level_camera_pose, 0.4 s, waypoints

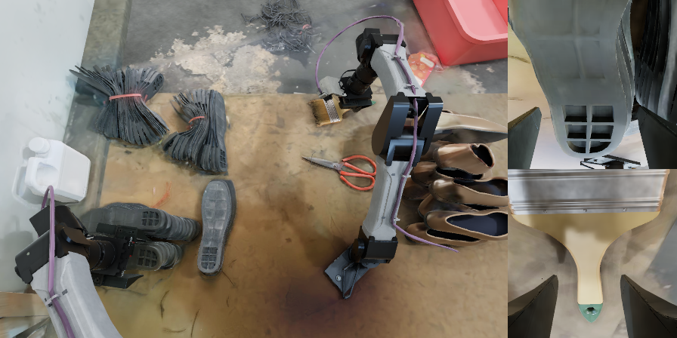R 317 794 497, -14 99 -3, -19 0 98, 50. L -272 710 21, 9 100 3, 13 -4 99, 77. Camera 821, 0 95 33, 100 0 0
R579699374486599497481500598050 L432678255509600503513496599077

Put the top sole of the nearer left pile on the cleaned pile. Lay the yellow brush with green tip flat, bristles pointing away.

R579703374483598494479502598050 L432678255509600503513496599076
